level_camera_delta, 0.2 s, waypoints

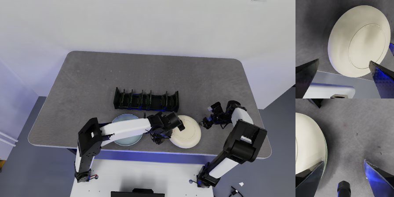R 344 876 412, -47 84 27, 80 28 53, 70. L 140 817 311, 42 89 19, 80 -46 38, 86. Camera 913, 1 84 54, 100 -1 0

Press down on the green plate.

R523463508499499500516 L485471493500500500501
